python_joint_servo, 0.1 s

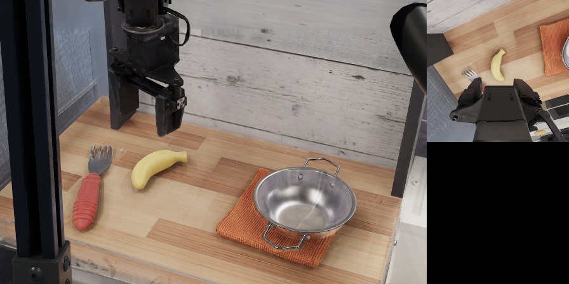R joints 20 16 10 0 64 37, 316 109 85, -1 1 -100, -35 -94 0, 51. Camera -174 -174 437, 76 32 -57, 39 -92 0
arm.servo_j([0.346, 0.279, 0.175, 0.008, 1.117, 0.645])
arm.gripper.move(0.051)

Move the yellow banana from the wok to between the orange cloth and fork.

finish()
